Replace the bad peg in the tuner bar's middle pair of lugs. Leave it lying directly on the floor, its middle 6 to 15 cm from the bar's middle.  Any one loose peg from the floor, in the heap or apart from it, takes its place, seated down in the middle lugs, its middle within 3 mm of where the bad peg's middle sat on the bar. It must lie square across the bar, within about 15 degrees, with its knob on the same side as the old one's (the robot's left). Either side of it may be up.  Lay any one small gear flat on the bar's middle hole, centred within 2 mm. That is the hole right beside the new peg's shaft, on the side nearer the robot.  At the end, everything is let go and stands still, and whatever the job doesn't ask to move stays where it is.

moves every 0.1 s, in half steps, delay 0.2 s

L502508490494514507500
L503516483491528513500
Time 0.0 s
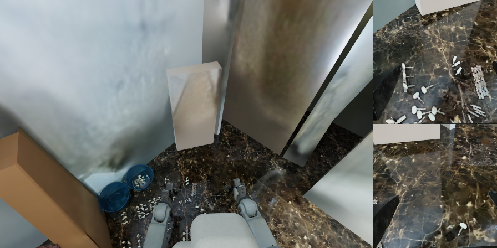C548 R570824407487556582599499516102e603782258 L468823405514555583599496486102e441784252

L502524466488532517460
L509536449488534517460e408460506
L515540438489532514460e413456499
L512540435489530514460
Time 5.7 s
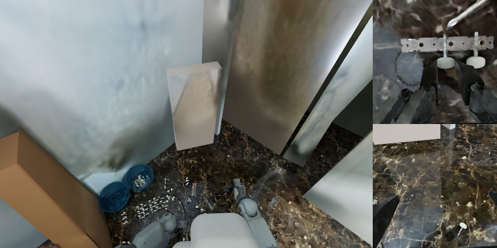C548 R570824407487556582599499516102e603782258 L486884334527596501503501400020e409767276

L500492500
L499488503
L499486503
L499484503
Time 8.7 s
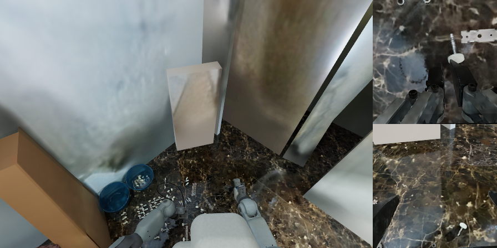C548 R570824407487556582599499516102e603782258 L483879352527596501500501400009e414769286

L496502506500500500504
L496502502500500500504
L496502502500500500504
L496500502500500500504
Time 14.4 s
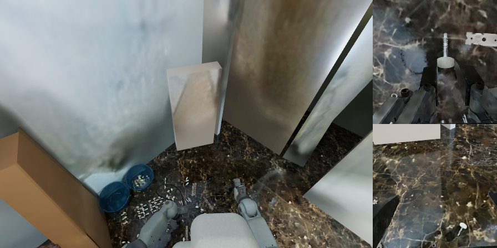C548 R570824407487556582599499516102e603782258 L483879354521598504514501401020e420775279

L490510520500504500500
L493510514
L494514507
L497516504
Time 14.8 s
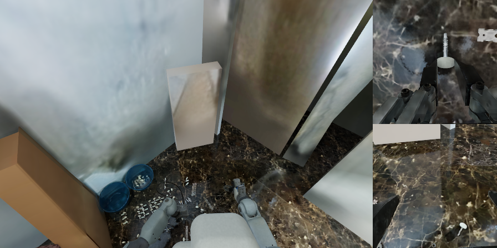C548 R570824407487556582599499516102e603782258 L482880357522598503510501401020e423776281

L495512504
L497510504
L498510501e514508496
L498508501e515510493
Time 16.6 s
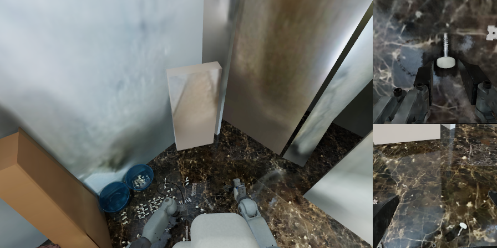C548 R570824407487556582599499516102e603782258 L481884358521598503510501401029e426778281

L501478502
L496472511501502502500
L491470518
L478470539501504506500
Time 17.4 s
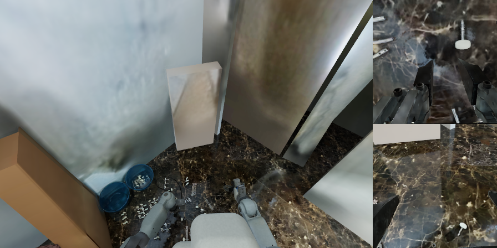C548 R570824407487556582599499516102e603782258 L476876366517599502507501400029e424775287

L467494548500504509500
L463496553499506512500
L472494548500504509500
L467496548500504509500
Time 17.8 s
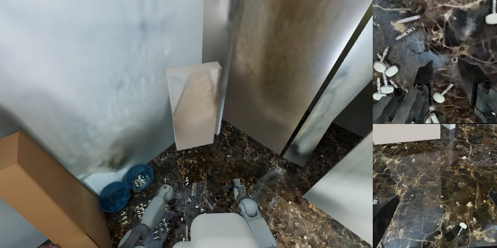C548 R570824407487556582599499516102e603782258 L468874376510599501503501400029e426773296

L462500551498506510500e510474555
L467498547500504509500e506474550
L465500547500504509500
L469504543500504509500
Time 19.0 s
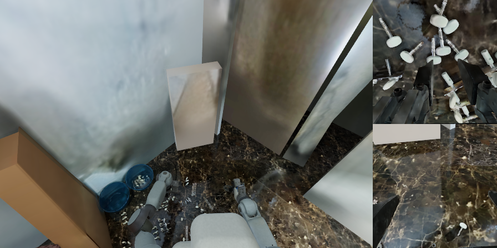C548 R570824407487556582599499516102e603782258 L453875398496600501495501400029e435764317

L493510510501502502500
L494512507
L498508505499502503500
L497504504e503490512
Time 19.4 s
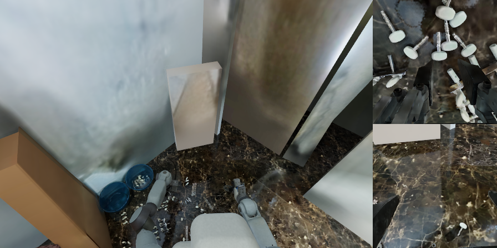C548 R570824407487556582599499516102e603782258 L452877400495600501494501400029e437763320

hold
L494498501
L494498501
hold
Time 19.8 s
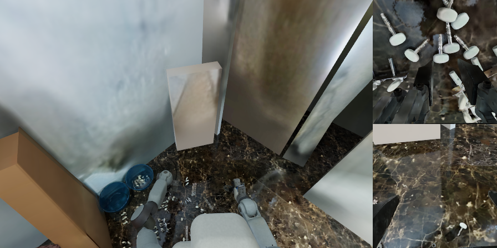C548 R570824407487556582599499516102e603782258 L452878400494600501493500400029e438762321

hold
hold
L499510503
L498522505
L497528504
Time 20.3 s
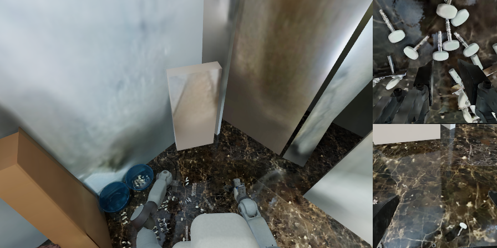C548 R570824407487556582599499516102e603782258 L451878400494600501493501400029e438762321

L495526503
L492520502
L494514501500498500500
L496510500
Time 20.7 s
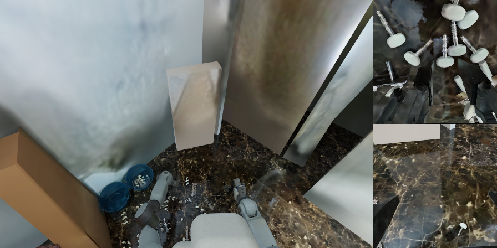C548 R570824407487556582599499516102e603782258 L451883401494600501493501400029e443762324

L498506501
L501502502500500500494
L501500502500500500494
L501500502500500500487
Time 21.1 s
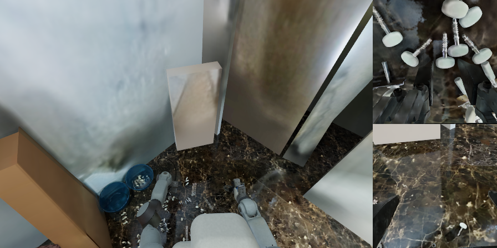C548 R570824407487556582599499516102e603782258 L450884401494600501494501400028e445761325

L503500501500500500487
L503500501500500500488
L503500501500500500488
L500500500500500500494
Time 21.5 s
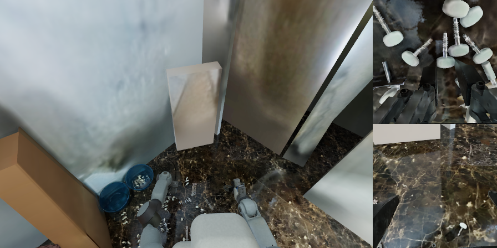C548 R570824407487556582599499516102e603782258 L450884401494600501494501400021e445761325

L500500500500500500494
L500496500500500500494
L500492500500500500504
L500486500
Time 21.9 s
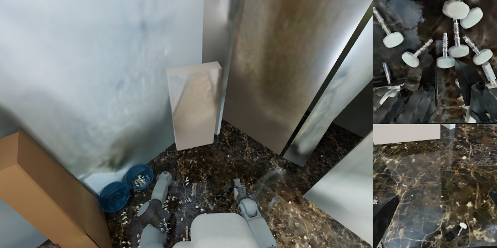C548 R570824407487556582599499516102e603782258 L451884402494600501494501400021e445761325

L502484499
L503482501
L503480501
L503488501
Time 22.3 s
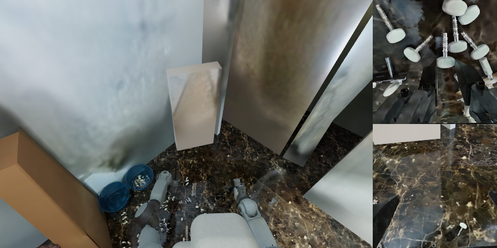C548 R570824407487556582599499516102e603782258 L450881402494600501494500400021e442761324

L503496501
hold
hold
L507492488
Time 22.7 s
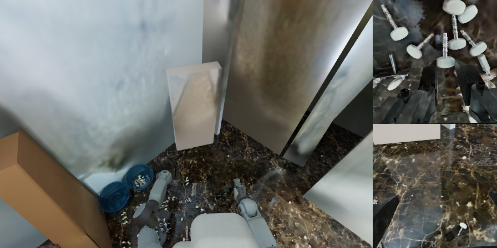C548 R570824407487556582599499516102e603782258 L450880402494600501494501400021e440762323

L513482476
L524482458
L536484444501500497500
L534490451
L533492452
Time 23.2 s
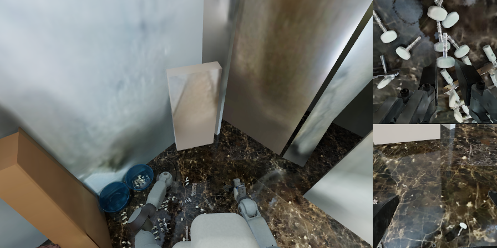C548 R570824407487556582599499516102e603782258 L453877394494600500495500400021e433764316

L535492446501500497500
L538496434
L539496433501500497500
L539496433
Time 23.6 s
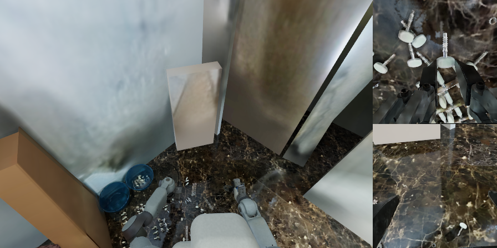C548 R570824407487556582599499516102e603782258 L459875383495600501496500400021e427767307

L537498432499500498500e473504462
L537498432e477504464
L535500433501500497500
L539500431
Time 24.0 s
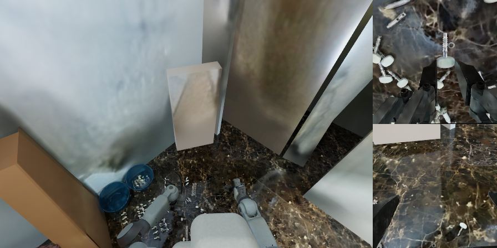C548 R570824407487556582599499516102e603782258 L466875370496600500497500400021e422769299

L536502430
L538502434501500497500
L537504432
L534504431499498498500
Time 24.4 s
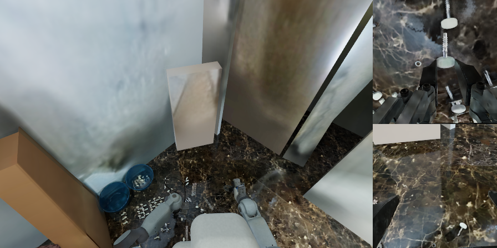C548 R570824407487556582599499516102e603782258 L473875356498600501498501400021e419771291

L535504433e510522445
L531506439e515524442
L529504453
L520506467498498496500
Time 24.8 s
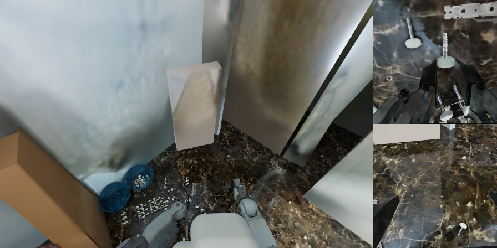C548 R570824407487556582599499516102e603782258 L478876345497600501499501400021e419773283

L516506473
L515508471e520518458
L516506477e524520456
L513504481
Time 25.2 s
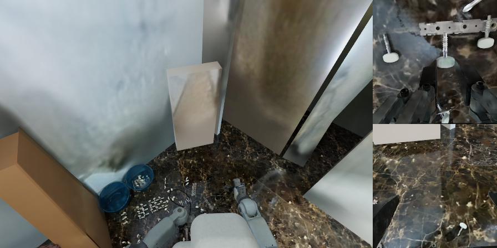C548 R570824407487556582599499516102e603782258 L482877338499600500500500400021e421776277

L506506489
L506510493e520512471
L506512493e526516466
L506516484
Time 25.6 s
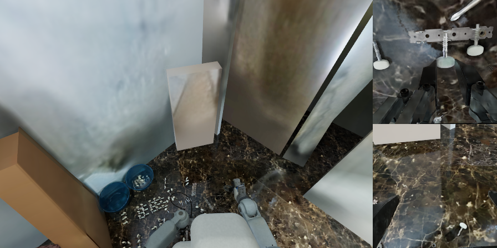C548 R570824407487556582599499516102e603782258 L484878335499600500500500400021e424778272

L498510492
L499508498
L500506500e523512474
L500506500e523512474
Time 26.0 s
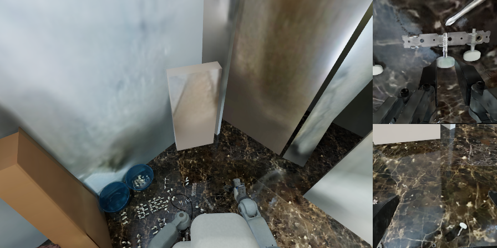C548 R570824407487556582599499516102e603782258 L485880333499600500500500400021e428780268

L502504495
L496502500
hold
hold
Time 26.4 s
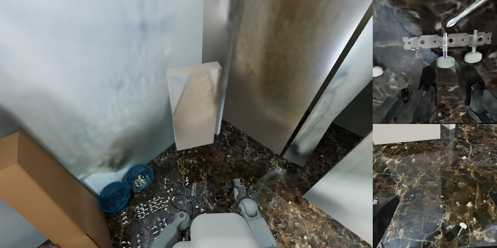C548 R570824407487556582599499516102e603782258 L485881334500600500500500400021e431782265

L499504498
L499504498502500499500
L499506498e518508478
L501506497e525510477
L505506496
L499508498
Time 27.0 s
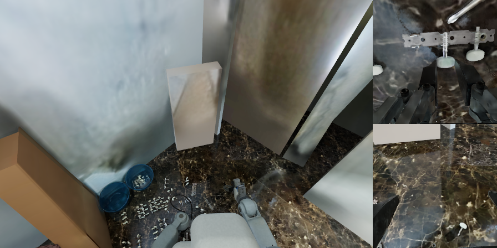C548 R570824407487556582599499516102e603782258 L485882334500600501500501400021e432782263

L499508498
L502508499e522508485
L502506499e525508484
L502506495
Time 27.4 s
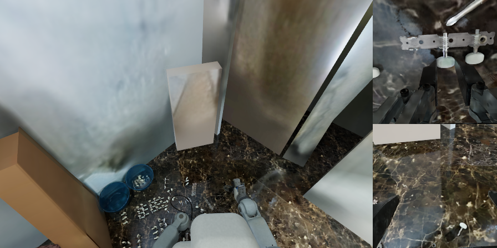C548 R570824407487556582599499516102e603782258 L485883334499600501500501400021e435783262

L496506497
L500504500
hold
Le511504495
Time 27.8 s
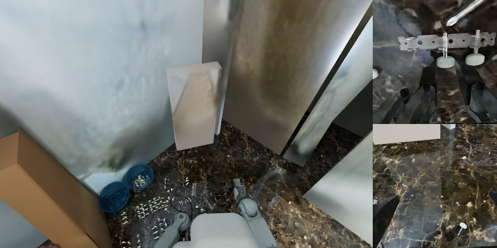C548 R570824407487556582599499516102e603782258 L485884333500600501500501400021e437784260

Le511504495
L503502496
hold
hold
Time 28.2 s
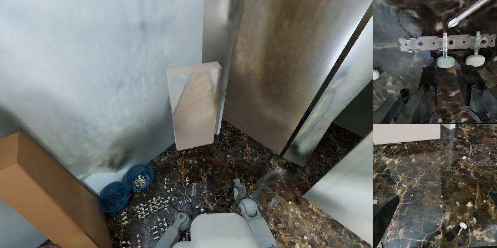C548 R570824407487556582599499516102e603782258 L485884334500600501500501400021e438784259

hold
hold
L500500500500498500514
L500500500500498500507
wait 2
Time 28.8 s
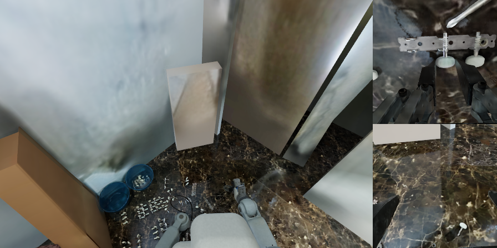C548 R570824407487556582599499516102e603782258 L485884333500600501501501400026e439784259

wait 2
L500496500
L500490500
L501482502
L501478502
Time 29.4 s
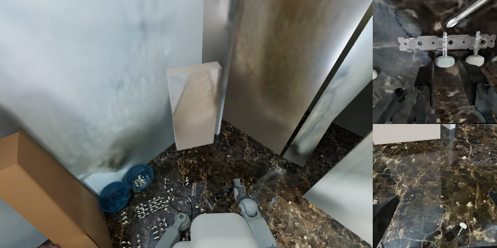C548 R570824407487556582599499516102e603782258 L485884333500600501501501400028e439784259

L509474505505486491500
L515470504508472485500
L526474508509466482494e537504441
L540478510510466480494e556506441
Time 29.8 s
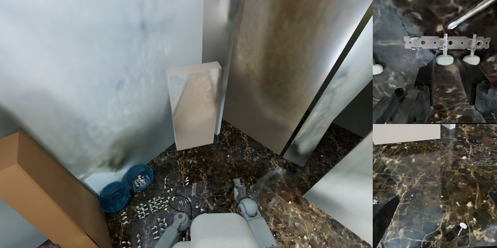C548 R570824407487556582599499516102e603782258 L486880334503600503508502400028e439784256

L552484511510466480490
L550488512509466481493
L558492515509466481495
L555496514509464481500
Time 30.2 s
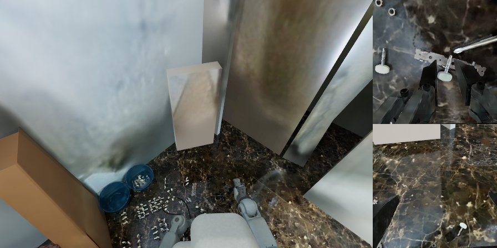C548 R570824407487556582599499516102e603782258 L496875337517598513535506407018e450785245

L553500510507468481500
L541502507507472486500
L532502507506478489500
L527506501506478489500
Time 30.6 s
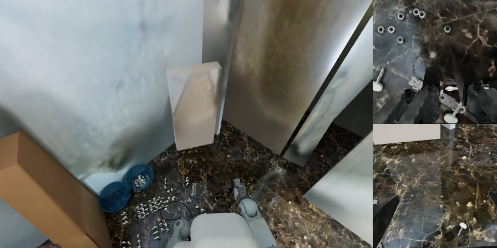C548 R570824407487556582599499516102e603782258 L506875340524594523554506416016e462784238

L520508504506480489500e511494482
L517510499504482489500e497496488
L509508500502488495500
L510512498503486492500
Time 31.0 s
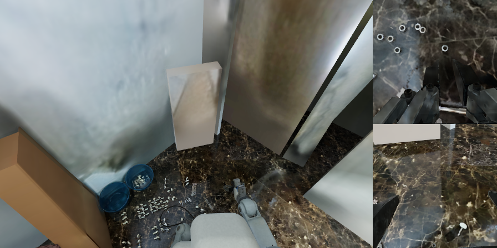C548 R570824407487556582599499516102e603782258 L511875342528591531567504426016e468783233

L509512500504482489500
L503518496505482491500e489494485
L502514499506486493500e486496489
L500510496501494497500
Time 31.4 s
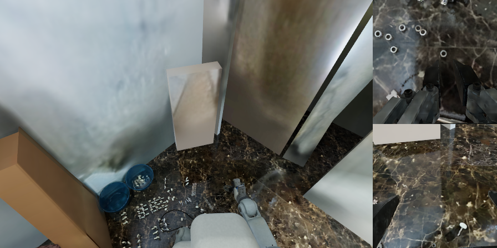C548 R570824407487556582599499516102e603782258 L513877343530588537576502435016e468782231

L503502496
hold
L504498503
L502498504
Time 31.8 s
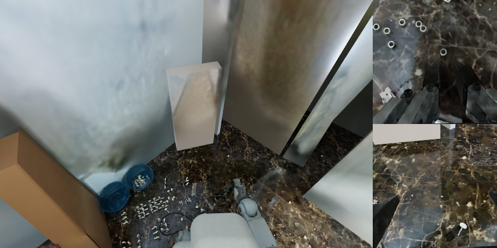C548 R570824407487556582599499516102e603782258 L512879342529587539579501438016e467781230

L502498504
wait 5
L501504502
L503510505
L503512507e472506515
L503512507e465508519
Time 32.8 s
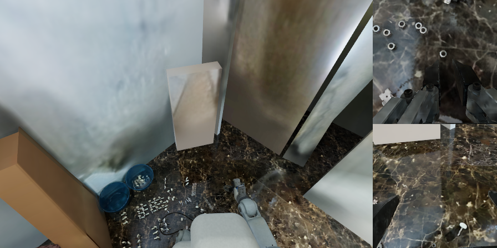C548 R570824407487556582599499516102e603782258 L513879343530587539579501438016e466782231

L500516504
L504512503
L502510504e478504515
L503510505e471504518
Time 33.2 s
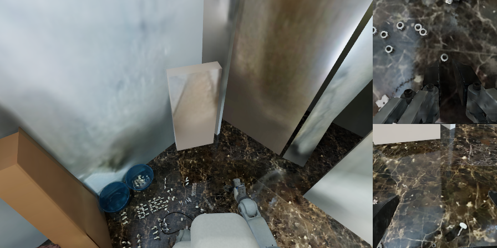C548 R570824407487556582599499516102e603782258 L513882344530587539579501438016e463783234

L499510503
L503506501
hold
Le485500505
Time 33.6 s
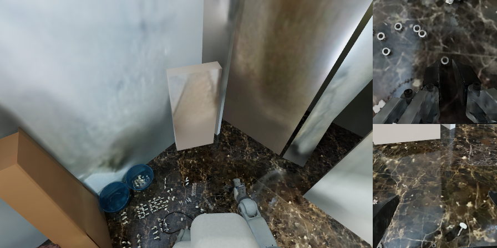C548 R570824407487556582599499516102e603782258 L514883345530587539579501438016e459784236

Le485500505
L496502500
hold
hold
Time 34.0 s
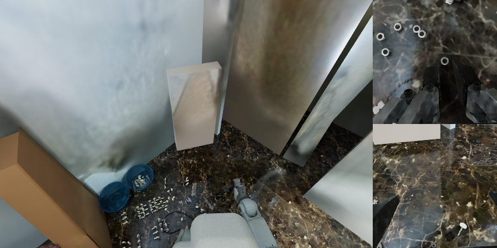C548 R570824407487556582599499516102e603782258 L514883345530587539579500438016e458784237

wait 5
L500500500500500500494
L500500500500500500494
L500500500500500500491
L500500500500500500493
L500500500500500500494
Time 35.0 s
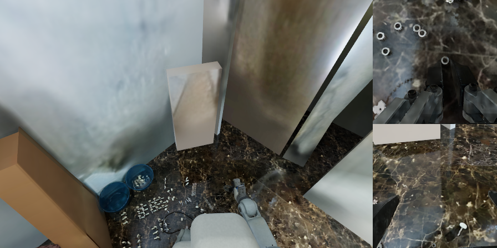C548 R570824407487556582599499516102e603782258 L514883345530587539579501438010e458784237

L500500500500500500495
L500500500500500500495
L500500500500500500495
L500496500500500500504
L500492500
L500486500
L502484499e473498504
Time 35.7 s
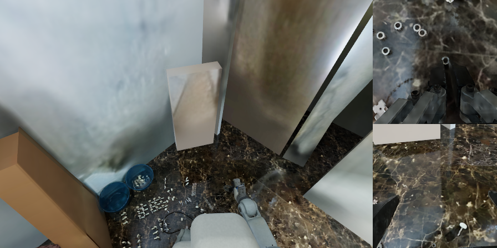C548 R570824407487556582599499516102e603782258 L514883345530587539579501438007e457784237

L502482499e469498505
L501480502
L506484504
L504492503
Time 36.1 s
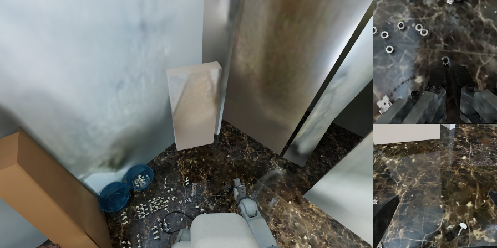C548 R570824407487556582599499516102e603782258 L514880344529587539579501438007e454784237

hold
hold
L494490496500494500500
L488482493500490500500
L473482484502476499500
